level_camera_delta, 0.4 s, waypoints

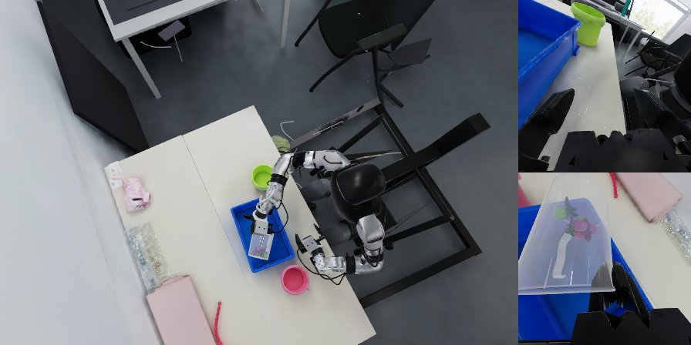R -26 1297 139, -33 70 -63, -94 -30 15, 6. L 205 1345 155, -31 40 86, 84 -30 44, 83. Camera 1427, 0 95 30, 100 0 0

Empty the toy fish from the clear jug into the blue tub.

R500514479454498512494 L500500500
